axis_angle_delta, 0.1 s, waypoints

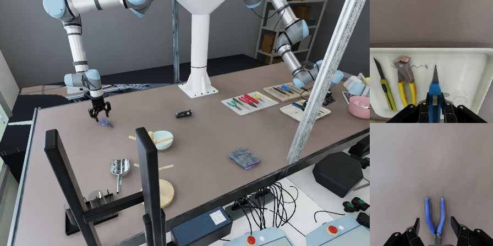R 158 -824 31, 0 0 -100, -39 92 0, 73. L 688 471 42, -34 -2 -94, 5 -100 0, 26. Camera 1445 -870 789, -74 38 -56, 45 89 0

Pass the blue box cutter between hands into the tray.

right position: 0.1 0.2 -1.4; rotation: 0.15 -0.06 -0.99 0.6; gripper: 7.3
left position: 0.1 -0.2 -2.0; rotation: 0.35 -0.92 -0.17 0.4; gripper: 0.0
